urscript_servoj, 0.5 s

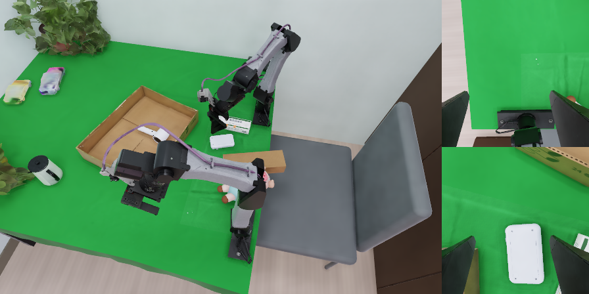R joints 58 66 43 -23 23 39, 201 -75 133, 66 33 -67, 26 -94 -21, 81. L joints 11 86 111 -88 5 10, 276 353 314, 46 -1 -89, -2 -100 0, 87. Camera 15 636 1093, 11 -53 -84, -98 -20 0
servoj([1.0086, 1.1535, 0.7516, -0.4092, 0.3937, 0.6756]) # right
rq_move(18) # right
servoj([0.1927, 1.5065, 1.9438, -1.5379, 0.0958, 0.1831]) # left
rq_move(0) # left

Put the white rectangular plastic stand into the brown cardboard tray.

servoj([1.1244, 1.1510, 0.6376, -0.3880, 0.4283, 0.6825]) # right
rq_move(19) # right
